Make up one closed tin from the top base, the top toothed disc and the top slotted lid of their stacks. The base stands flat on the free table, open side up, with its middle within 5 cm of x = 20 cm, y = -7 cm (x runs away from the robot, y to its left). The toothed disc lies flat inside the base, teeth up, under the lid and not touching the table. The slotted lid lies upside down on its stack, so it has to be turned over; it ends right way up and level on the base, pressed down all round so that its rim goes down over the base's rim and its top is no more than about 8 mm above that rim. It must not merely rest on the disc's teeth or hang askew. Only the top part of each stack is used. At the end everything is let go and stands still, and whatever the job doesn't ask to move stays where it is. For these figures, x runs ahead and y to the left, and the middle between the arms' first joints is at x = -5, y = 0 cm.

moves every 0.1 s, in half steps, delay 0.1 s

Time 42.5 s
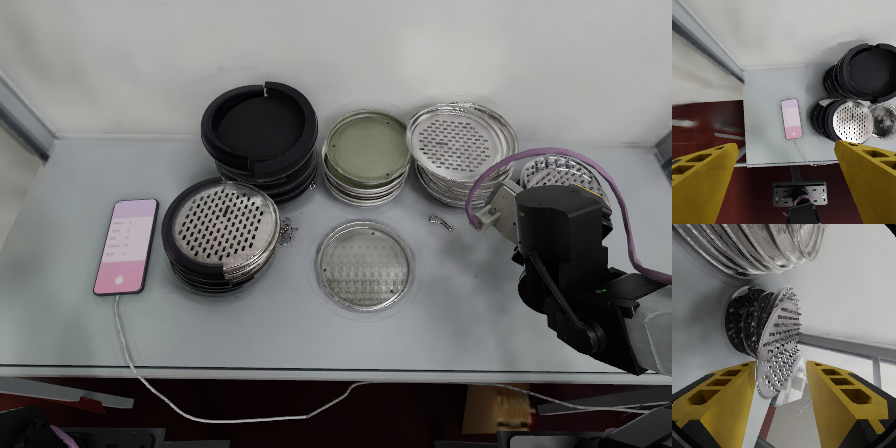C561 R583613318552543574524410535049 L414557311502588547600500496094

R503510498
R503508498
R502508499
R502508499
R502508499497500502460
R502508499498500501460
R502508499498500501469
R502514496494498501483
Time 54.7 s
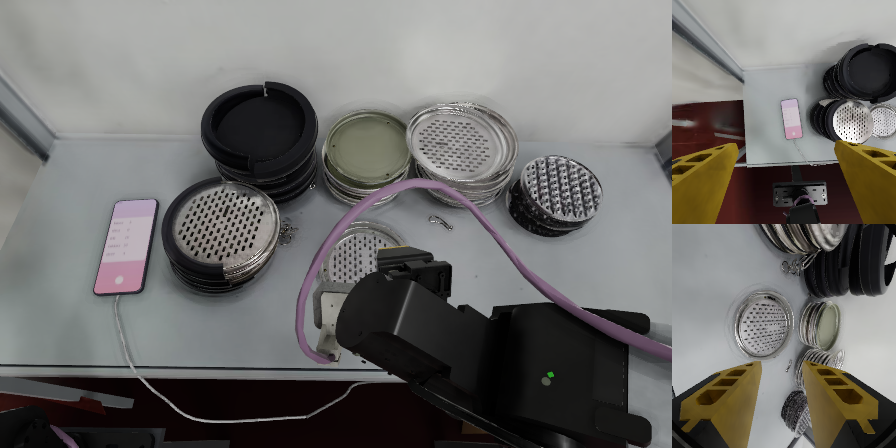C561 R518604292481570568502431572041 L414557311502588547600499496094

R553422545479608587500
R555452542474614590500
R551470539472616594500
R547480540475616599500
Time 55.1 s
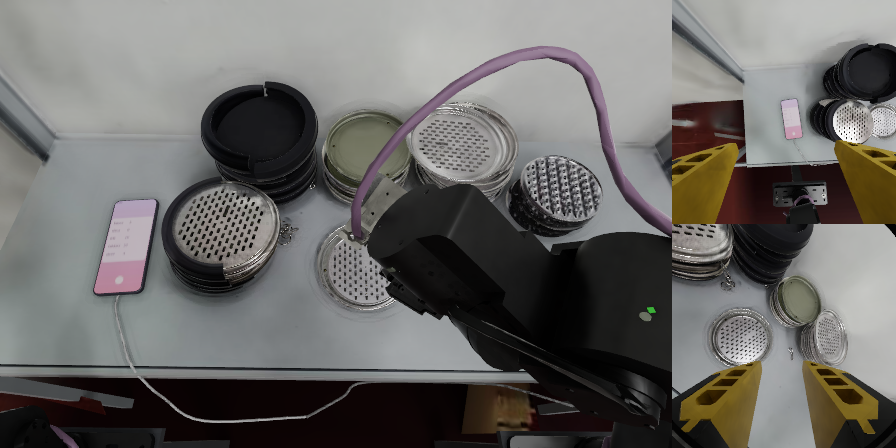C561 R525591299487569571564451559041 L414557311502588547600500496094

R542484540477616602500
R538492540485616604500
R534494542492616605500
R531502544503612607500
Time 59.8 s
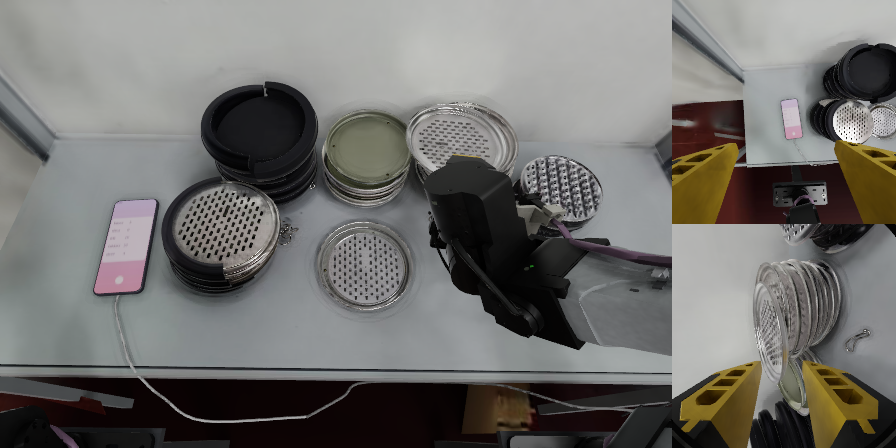C561 R544607328515544589495590456041 L414557311502588547600500496094

R495498524
R489494525505498504500
R488490526505496504500
R487490529505494504500
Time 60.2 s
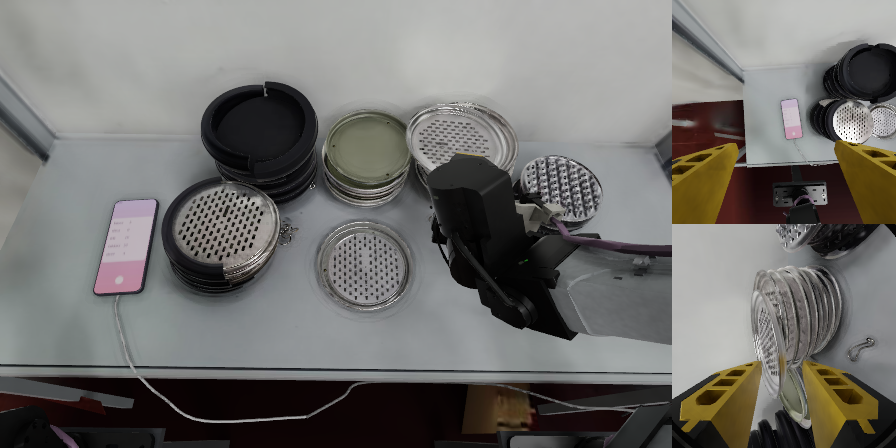C561 R546609330517544588494590457041 L414557311502588547600500496094

R486490527503494505500
R484490521502494503500
R481488516502494503500
R481488511502494503500
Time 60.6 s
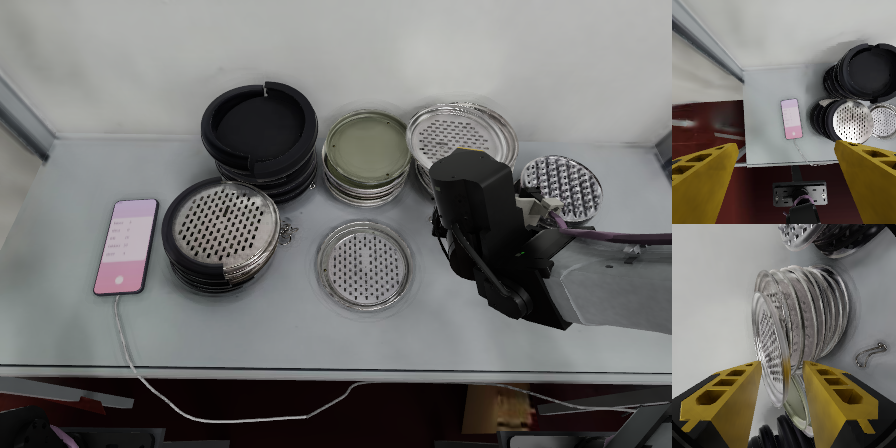C561 R546609333518543588494590457041 L414557311502588547600500496094

R483490510502494503500
R483492510502494503500
R483492510502494503500
R483492510502494503500
R485492509502494503500
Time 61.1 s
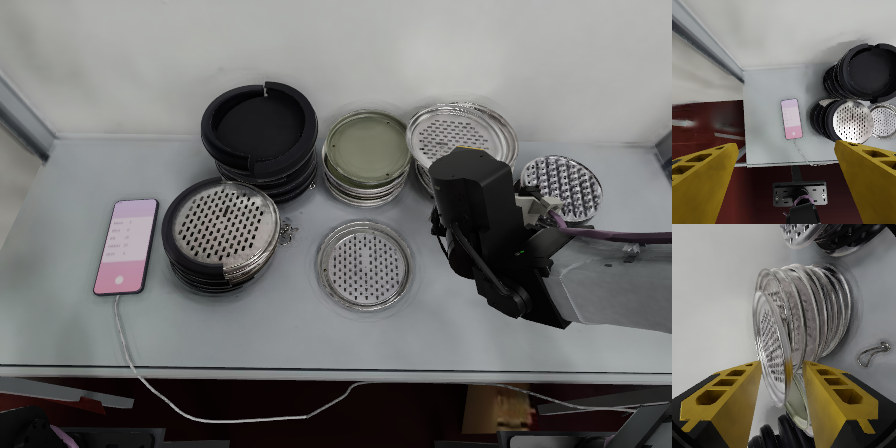C561 R546608333517543589494590457041 L414557311502588547600500496094

R485490509502494503500
R485492506502494503500
R487492505501494502500
R488492507
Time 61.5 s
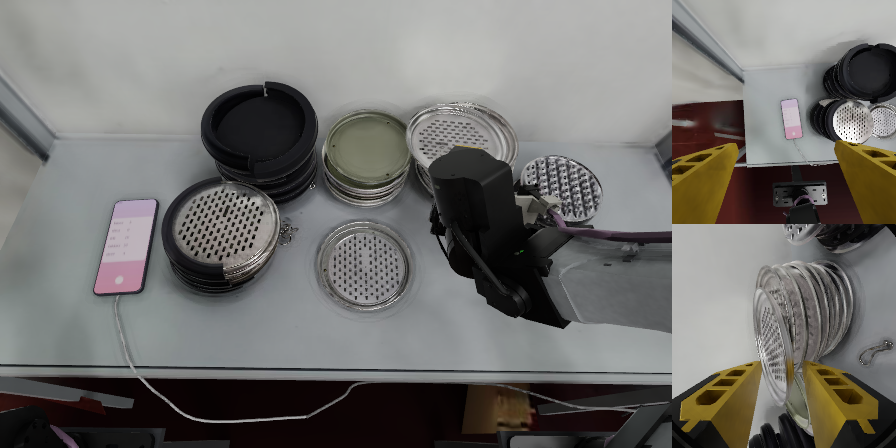C561 R546608333517543589494590458041 L414557311502588547600500496094

R488494507
R490494506
R490492506
R490494506
R490494506
R490492506
R490494506
R490494506
R490494506
R490488506500496504460
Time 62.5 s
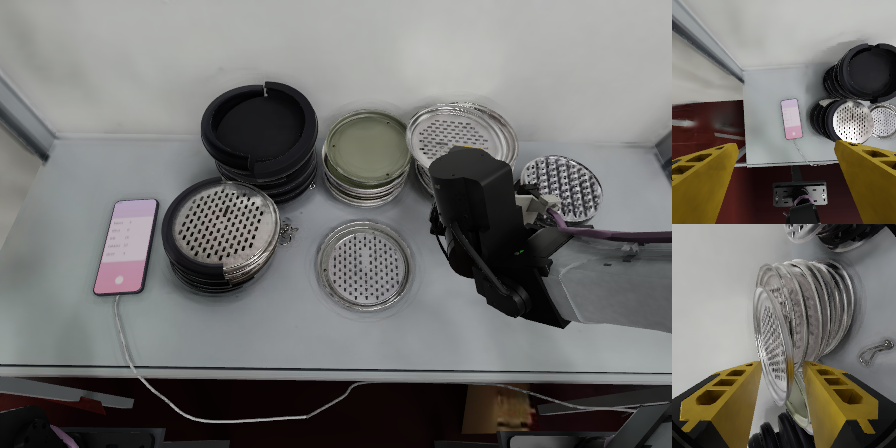C561 R545608333516543589494590458041 L414557311502588547600500496094

R489482504500496504460
R491474501501498502479
R496482489496498498489
R498478485496498498489
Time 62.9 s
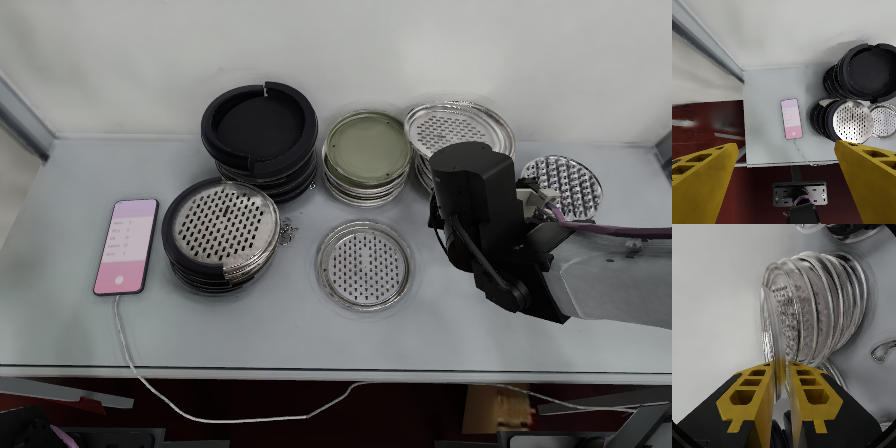C561 R544606335515541590493591459011 L414557311502588547600500496094

R499476487497498499489
R497478490
R494480494
R491482496
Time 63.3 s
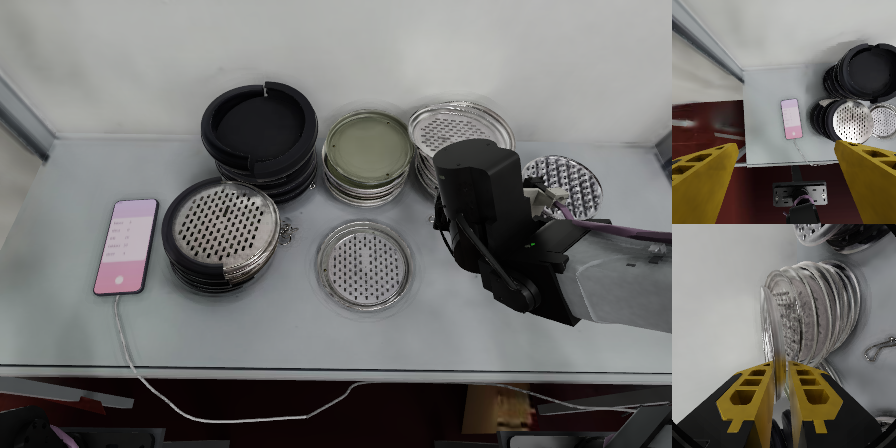C561 R545605333516543589494590457011 L414557311502588547600500496094

R492482498
R490482499
R490482499
R490482499
R490482499
R492482498
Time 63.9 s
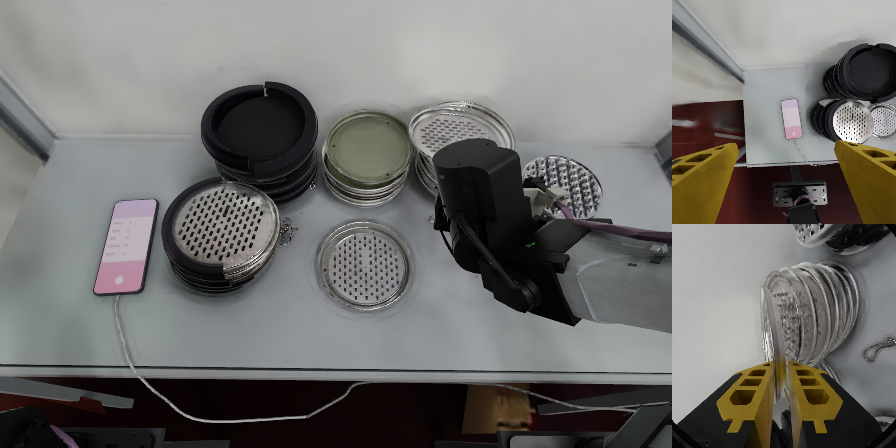C561 R545605333516544589495590457011 L414557311502588547600500496094

R492484498
R495486499
R496492500
R496492500
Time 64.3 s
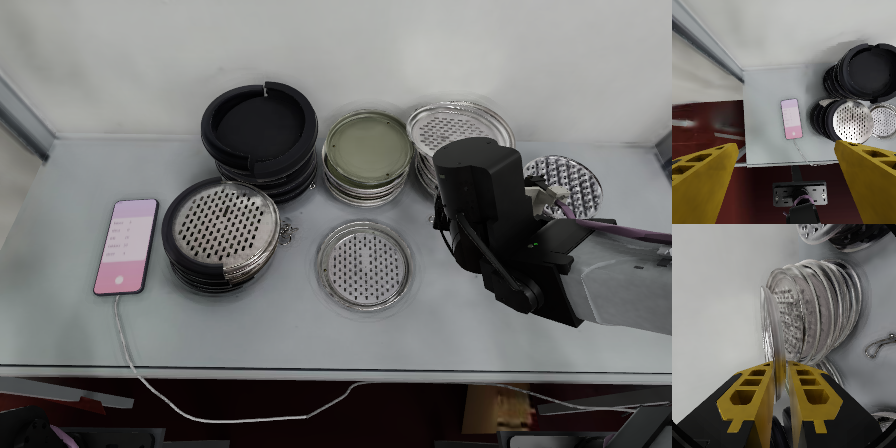C561 R545603333515543589494590457011 L414557311502588547600500496094

R497492502
R497492502
R496492500
R497492499
R498492501
R498492501
R497492502
R497492502
R496468498
R496444493502498499490
R489414486501488483490
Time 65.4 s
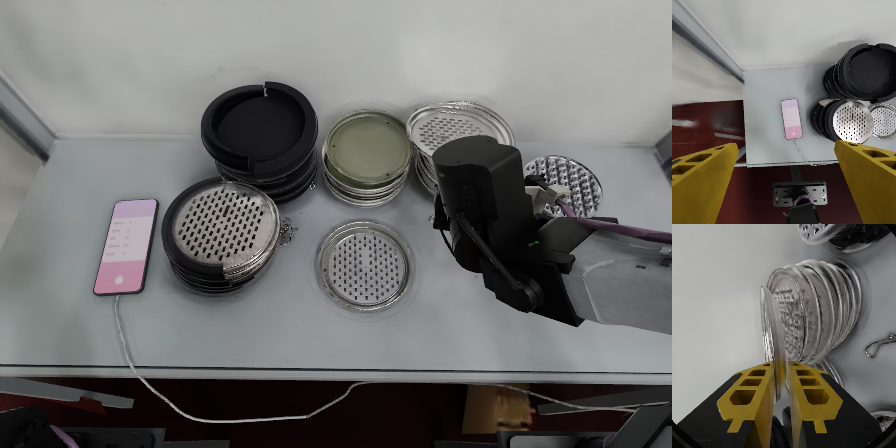C561 R545603333515544589495590457011 L414557311502588547600500496094

R485402479499480463490
R480412466496466430490
R479424457492458405490
R479448449490450385490
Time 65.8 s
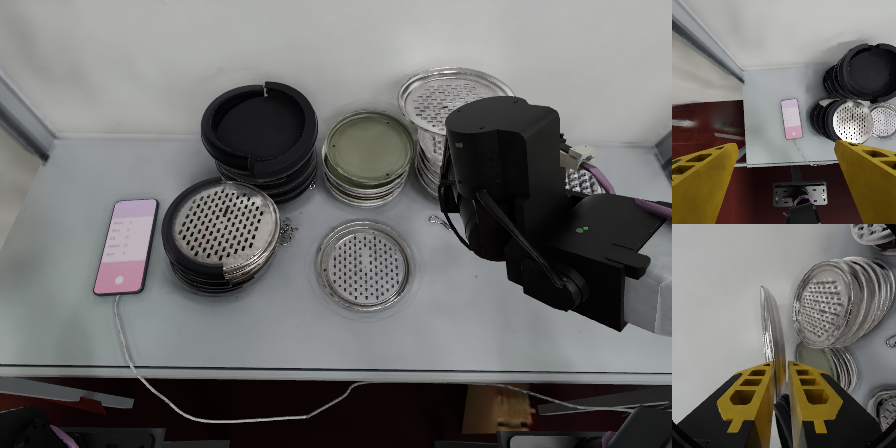C561 R540585330509539592513591461011 L414557311502588547600500496094

R480462451490448373490
R479480452490444366490
R477488453491444363490
R474492453494442364490
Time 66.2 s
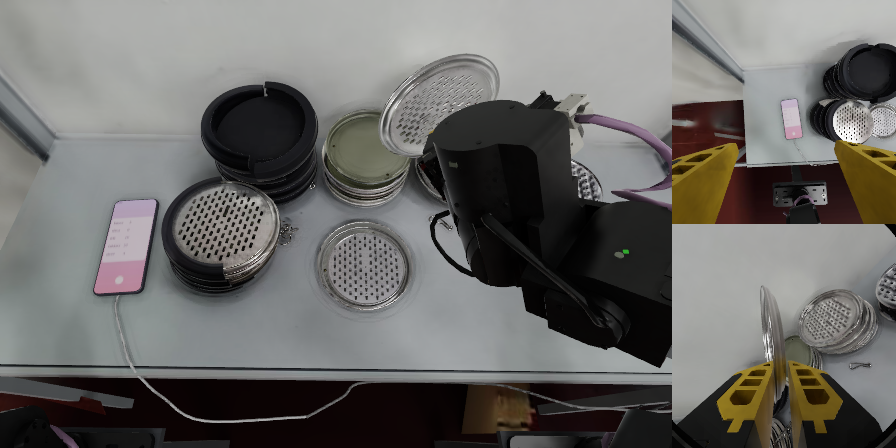C561 R534580321504538592569566470011 L414557311502588547600500496094

R473488455499442366490
R473486455502442366490
R474484457505442367490
R474488457507444368490
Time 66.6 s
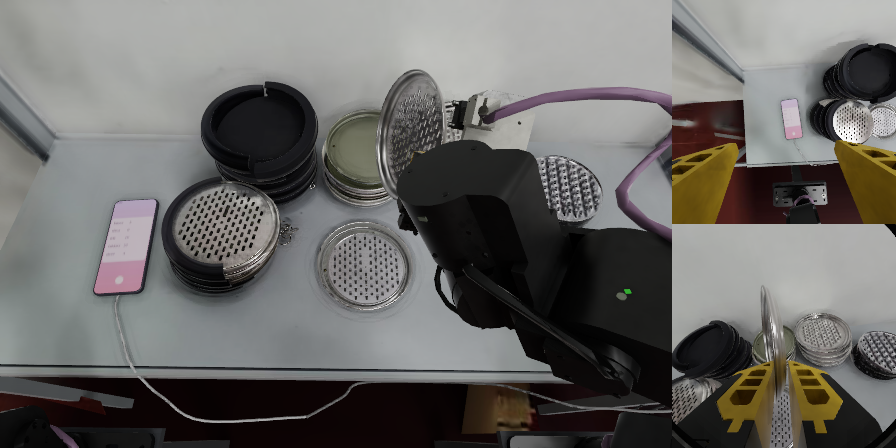C561 R527580313498540592600509499011 L414557311502588547600500496094

R474492457508444369490
R474502457514444371490
R474512460518446373490
R473534463520448374490
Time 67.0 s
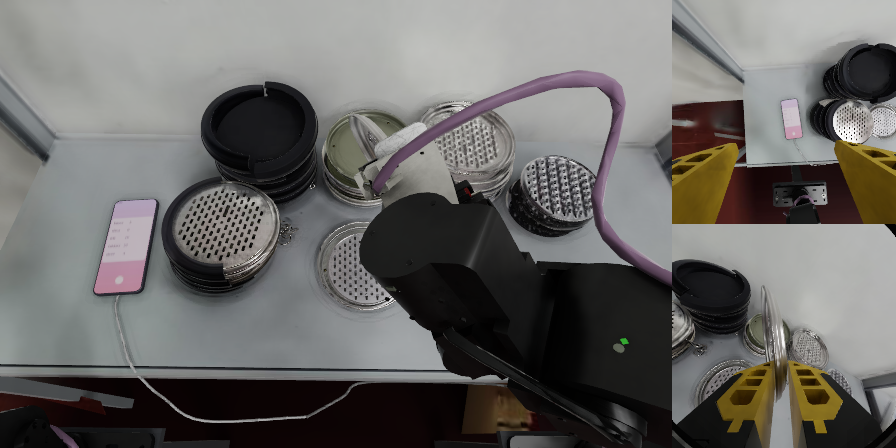C561 R522580305492539592581449528011 L414557311502588547600500496094

R473558463525450374490
R475576466526456382490
R474576469527460393490
R480574482524472423490
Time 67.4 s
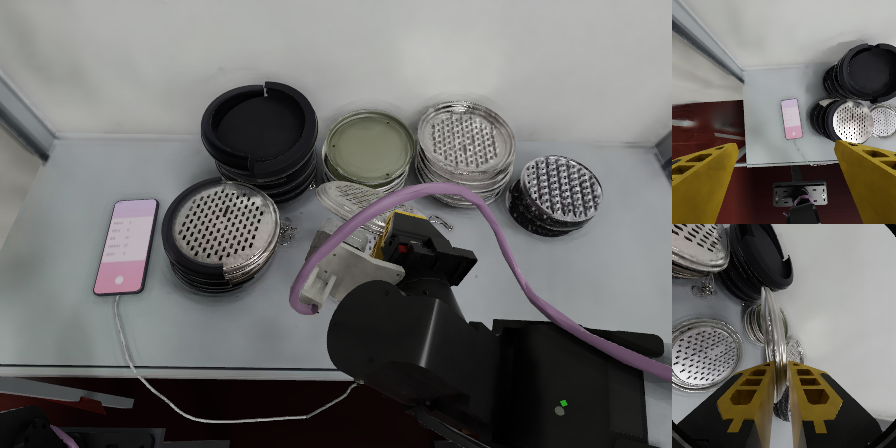C561 R517589298488536592527411538011 L414557311502588547600500496094

R485574490520482448490
R495560499515492475490
R498544501513498490490
R498516504510500501490
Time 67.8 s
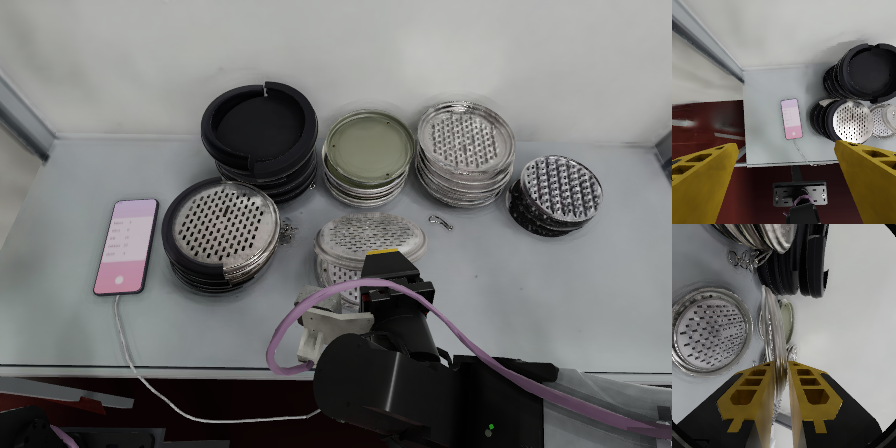C561 R515602296487534593494406533011 L414557311502588547600500496094

R499504503508502505490
R503500501505502504490
R507504500
R509506499
